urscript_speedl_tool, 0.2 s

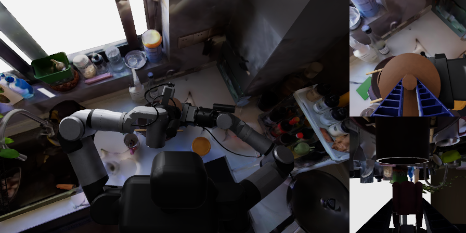R -21 984 373, -90 36 23, -25 1 -97, 49. L -9 894 370, 16 77 62, 97 1 -25, 22. Camera 1263, 1 94 34, 100 -2 0

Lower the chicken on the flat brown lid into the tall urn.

speedl(in_tool([0.002, -0.001, -0.008, -0.01, 0.22, 0.01]), a=5) # right
rq_move(201) # right
speedl(in_tool([0.002, -0.022, -0.001, 0.00, 0.00, 0.00]), a=5) # left
rq_move(255) # left
